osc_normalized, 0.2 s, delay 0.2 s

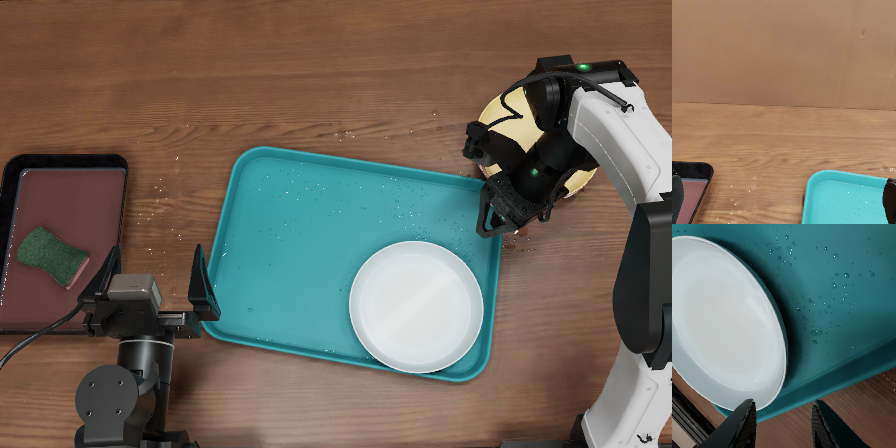R 302 -157 100, -30 37 -88, 49 -73 -48, 28. L 241 249 205, 100 -2 -5, -2 -100 3, 94. Camera 28 32 918, 33 2 -95, -2 -100 -2

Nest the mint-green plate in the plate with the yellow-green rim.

[-0.015, 0.015, -0.048, -0.001, -0.005, 0.003, 0.38, 0.000, 0.000, 0.000, 0.000, 0.000, 0.000, -1.00]
